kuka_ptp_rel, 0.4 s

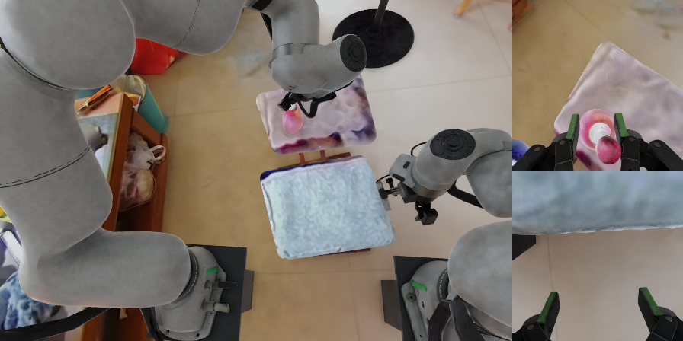R joints -23 37 9 -152 -112 167 -4, 241 -305 275, -8 -10 -99, 97 22 -10, 91. L joints 4 36 -42 -118 73 119 -135, 523 62 440, 35 44 -83, 77 -64 -2, 45. Camera 4 -5 1130, 37 20 -91, 8 -98 -18

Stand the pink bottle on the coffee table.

R: PTP_REL {A1 -0.14, A2 0.16, A3 0.03, A4 0.25, A5 -0.20, A6 0.06, A7 0.03}
L: PTP_REL {A1 -0.08, A2 -0.24, A3 0.05, A4 -0.26, A5 0.26, A6 0.16, A7 -0.20}
L: GRIP(0.0)
